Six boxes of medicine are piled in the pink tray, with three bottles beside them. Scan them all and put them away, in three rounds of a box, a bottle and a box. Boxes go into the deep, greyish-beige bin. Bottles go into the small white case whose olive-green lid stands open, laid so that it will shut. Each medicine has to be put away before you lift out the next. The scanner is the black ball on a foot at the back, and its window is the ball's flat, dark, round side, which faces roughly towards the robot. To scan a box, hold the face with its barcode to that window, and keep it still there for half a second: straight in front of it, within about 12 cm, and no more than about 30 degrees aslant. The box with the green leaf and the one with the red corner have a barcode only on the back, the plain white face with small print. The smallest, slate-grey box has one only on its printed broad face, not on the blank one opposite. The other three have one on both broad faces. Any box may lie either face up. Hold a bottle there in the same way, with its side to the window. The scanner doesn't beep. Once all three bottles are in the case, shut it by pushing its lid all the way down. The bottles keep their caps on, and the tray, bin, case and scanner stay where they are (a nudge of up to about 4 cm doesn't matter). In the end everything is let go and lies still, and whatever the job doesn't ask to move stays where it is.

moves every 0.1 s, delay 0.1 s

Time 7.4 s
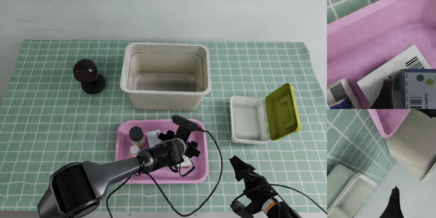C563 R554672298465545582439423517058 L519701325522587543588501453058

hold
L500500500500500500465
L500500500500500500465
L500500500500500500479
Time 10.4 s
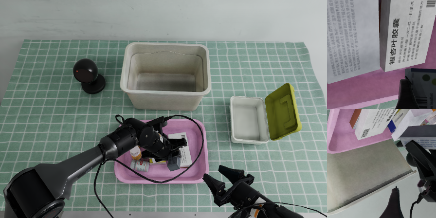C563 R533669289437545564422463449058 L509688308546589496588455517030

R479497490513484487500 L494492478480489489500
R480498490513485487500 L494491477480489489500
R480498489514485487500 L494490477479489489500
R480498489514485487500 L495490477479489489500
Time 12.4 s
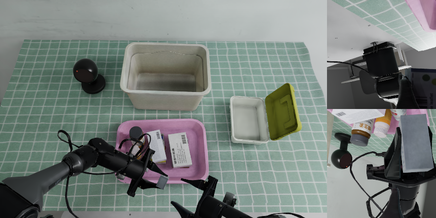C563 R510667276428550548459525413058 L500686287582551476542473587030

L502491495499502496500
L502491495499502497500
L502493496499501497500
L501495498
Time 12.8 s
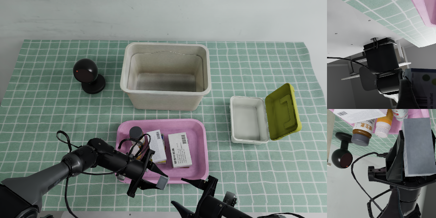C563 R510667276428550549459527413058 L500685286583549475542473586030

L501497499
hold
hold
hold
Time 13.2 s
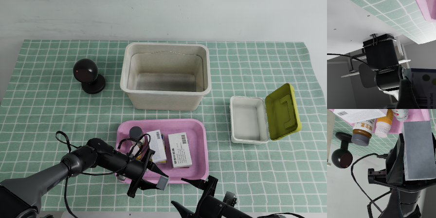C563 R510667276428550549459527413058 L501684286584548475542472587030

R494505504
R488510507
R484514510500500500500
R482516508500500500500
R485516507
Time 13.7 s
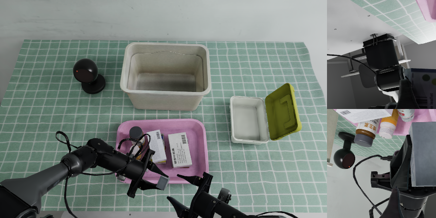C563 R506669280430549551458529414058 L501684286584548475542472587030

R488515506
R492513505
R494512503499500499500
R496511502
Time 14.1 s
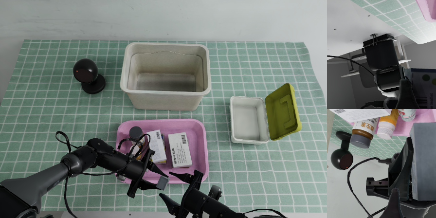C563 R502672282429549551459530414058 L501684286584548475542472587030

R496510503
R496510503
R496509503
R497508502
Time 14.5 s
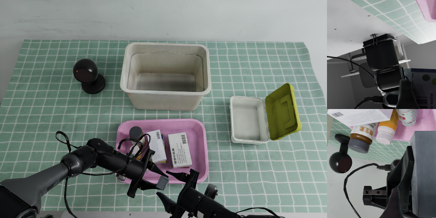C563 R500675283430550551459531414058 L501684286584548475542472587030

R499506500
R501504499
R502504499
R502504499
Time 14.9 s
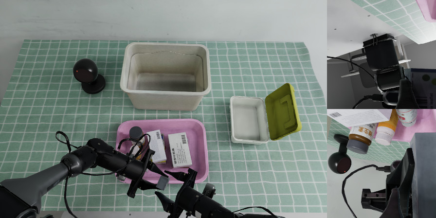C563 R499676283430550551459531414058 L501684286584548475542472587030

R502504499
R502504500
R502503500
R501502500
hold
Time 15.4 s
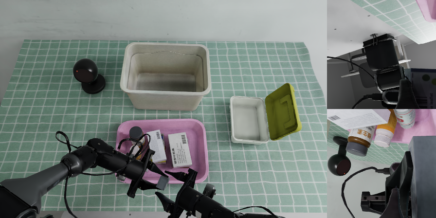C563 R499677283430551551459530414058 L501684286584548475542472587030

hold
hold
R501501500500500499465
R500500500500500499465
R500500500500500499479
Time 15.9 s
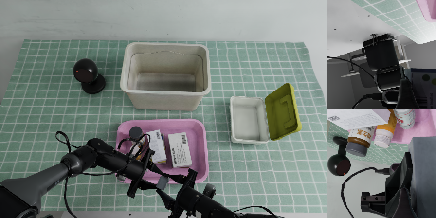C563 R499677283430551551459530414039 L501684286584548475542472587030

R500500500500500500490
R500500500500500500490
R500500500500500500491
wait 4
R500500500500500500505 L500500500500500500526
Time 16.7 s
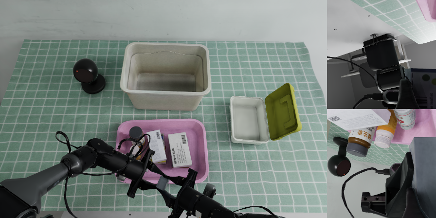C563 R499677283431551551459530414033 L501684286584548475542472586030

L500500500500500500526
L500500500500500500516
hold
hold
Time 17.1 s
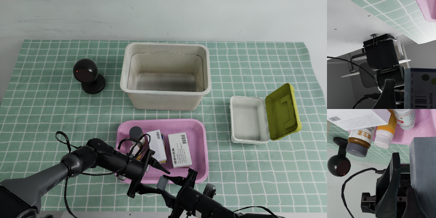C563 R499677283431551551459530414033 L501684286584548475542472586055

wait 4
L491496503501500501500
L483491505501499501500
L473486507502498502500
L467483508502498503500
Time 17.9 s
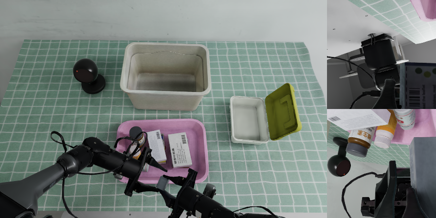C563 R499677283431551551459530414033 L498682288585548477540471587055

L461487507506498507500
L458491506509497511500
L456497504513496514500
L455501504515496516500
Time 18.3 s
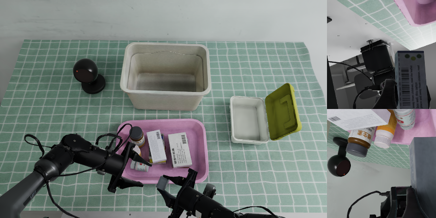C563 R499677283431551551459530414033 L485677290582555484539467586055

R492499506497504502500 L454505503516497518500
R485498513493508504500 L453509501516498519500
R476495520489512508500 L454511499515498520500
R469491525487514511500 L454511499515498520500
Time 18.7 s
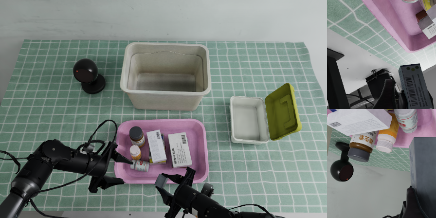C563 R497678286433553552455526415033 L471676292571570500542457580055

R466491527486514512500 L454511500515497520500
R465491527486514513500 L454511501516497521500
R465491528486514514500 L454510501516498521500
R465491528486514514500 L454510502517498521500
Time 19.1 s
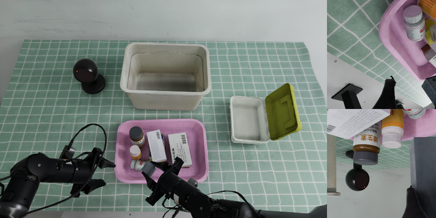C563 R487677295436554555439508421033 L457678291555582515549453574055

R465492529486514515500 L454509504517497522500
R465492528487513515500 L454508505517497522500
R466493528486514516500 L454507505517497522500
R466492529487513516500 L454506505516497523500
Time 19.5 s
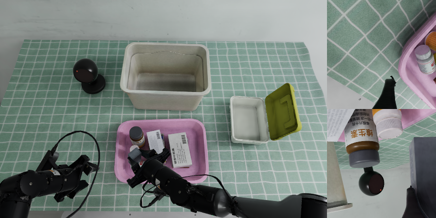C563 R476677305438553557427487433033 L444681291537588531557452566055

R467492529487513517500 L455506504516497523500
R467492529487513517500 L456504505516497523500
R467492529487513518500 L457504505515497523500
R466492530487513518500 L457503504515497524500
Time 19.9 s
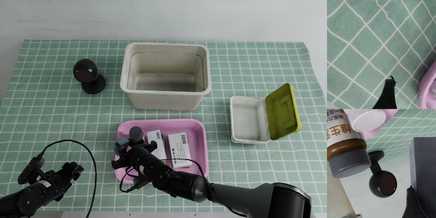C563 R465676314438551560422467447033 L431682291516587548566455560055

R467492530487513519500 L460501504514497523500
R468492530487513520500 L462500504513497523500
R468493530487512521500 L474499504509498516500
R468493530487512521500 L484498504506499510500
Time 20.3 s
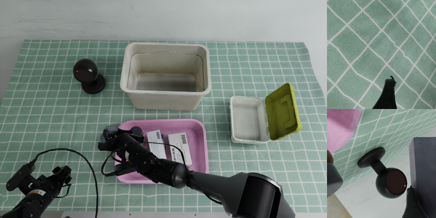C563 R455677325438548562423446465033 L420683291496580560573461557055

R469493531488511521500 L491497503503499506500
R470493531488511521500 L493497503502500504500
R471494531488511522500 L494498503502499503500
R472494532489511522500 L494497503502499503500
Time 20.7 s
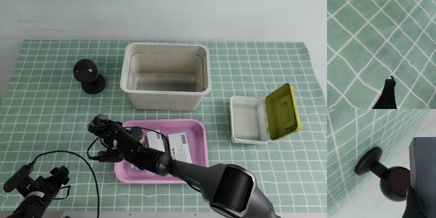C563 R445678335437543565433428483033 L418683291492578562574463556055

R473494532488510523500 L496498503
R474495532489510523500 L497499502
R475495532490509523500
R477495530491509523500
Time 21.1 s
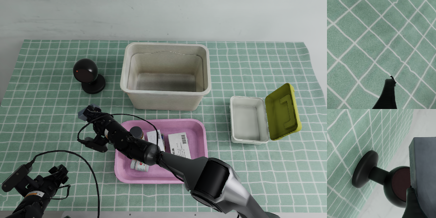C563 R437680346436537568450413500033 L417683292490577563575464556055

R484493521494506517500
R487492518495505516500
R488490517496504515500
R488489516496504515500
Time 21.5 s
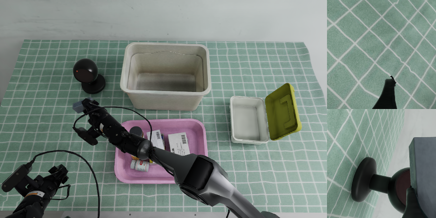C563 R431683354436531570466406511033 L417683292490577563575464556055

R491490514496503512500
R493490511497503511500
R494490509497502511500
R494490509498502511500
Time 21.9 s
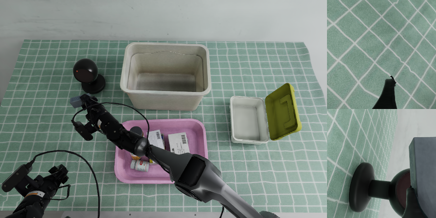C563 R429684358436527572477404515033 L417683292490577563575464556055

R494489509498502510500
R495488509499502510500
R495488508499502509500
R497488505499501507500
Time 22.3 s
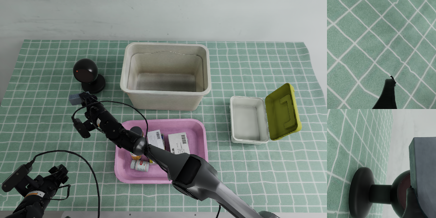C563 R427684361435523573485403518033 L417683292490577563575464556055

R498488503500501505500
R499487502500500504500
R499487501500500504500
R500487501500500504500
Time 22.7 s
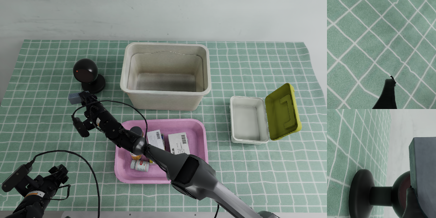C563 R427685362435522573487403518033 L417683292490577563575464556055

R500487501500500504500
R500488501
R500489500
R500490500
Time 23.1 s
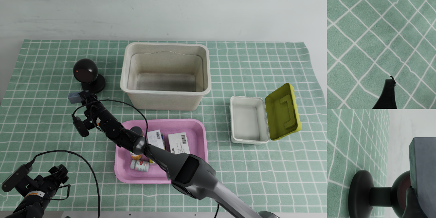C563 R427684362435521573490402519033 L417683292490577563575464556055

R500492500
R500494500
R500496500
hold
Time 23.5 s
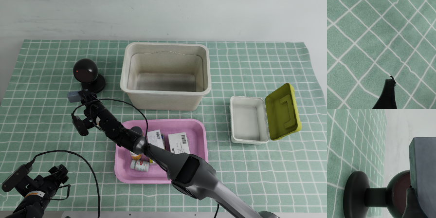C563 R427682362435520573491402519033 L417683292490577563575464556055

hold
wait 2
R506495504497504503500 L500500500500500500505
R511489508494507506500 L500500500500500500505
R519482514491511510500
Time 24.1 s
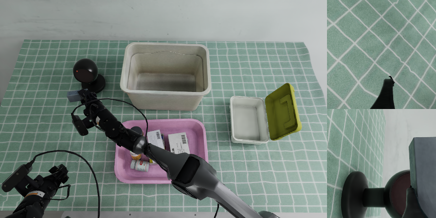C563 R427681362435520573492402520033 L417683292490577563575464556058

R525479518489514513500
R530478520487516514500
R532481519485516514500
R534484517484516514500 L508499503499506500500
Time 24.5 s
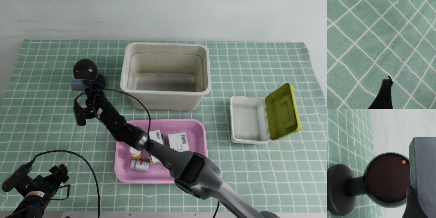C563 R434671367443518580510405529033 L417683292490577563575464556059

R534486516483516513500 L516498507498511500500
R536486515482515513500 L526497512496517500500
R536487515482514512500 L530493515497520501500
R537488515482513511500 L534491518497521503500
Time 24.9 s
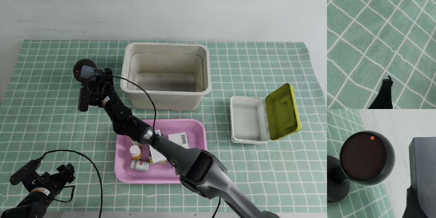C563 R444664373453524585532415541033 L423684294499580560582466546059

R538490515482512510500 L537491518497522504500
R539494516481511510500 L539491518498520505500
R539498516481510510500 L539491518498519506500
R539504517481510509500 L540491517499517506500
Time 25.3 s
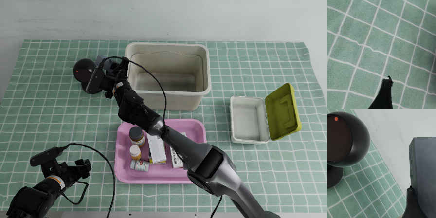C563 R457659378462535586549429551033 L436682299510583554593473524059

R538510517481509508500 L540491516499517506500
R536516516481508507500 L541492515500516507500
R535519515481507507500 L541492515501515508500
R534521514481506508500 L541493514501514508500
